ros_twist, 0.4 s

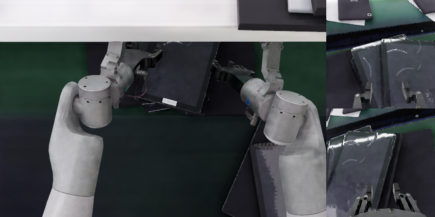R 545 -91 121, 69 31 -66, 6 -93 -38, 35. L 593 86 118, 72 -33 -61, -28 -94 19, 50. Camera 132 53 1098, 31 -1 -95, -2 -100 0

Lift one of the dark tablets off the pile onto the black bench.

right_twist: {linear: {x: 0.017, y: 0.025, z: -0.021}, angular: {x: 0.08, y: 0.04, z: -0.01}}
right_gripper: {position: 0.034}
left_twist: {linear: {x: 0.005, y: -0.028, z: -0.017}, angular: {x: -0.03, y: 0.10, z: -0.05}}
left_gripper: {position: 0.050}
